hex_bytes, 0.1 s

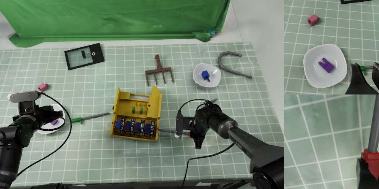R 210 816 220, 2 100 -1, 13 0 99, 18. L -326 663 266, -7 76 64, 99 0 12, 23. Camera 860, 0 90 44, 100 0 0

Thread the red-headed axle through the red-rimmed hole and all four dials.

8247FF7FF800800800FFF800800800800800800C5F
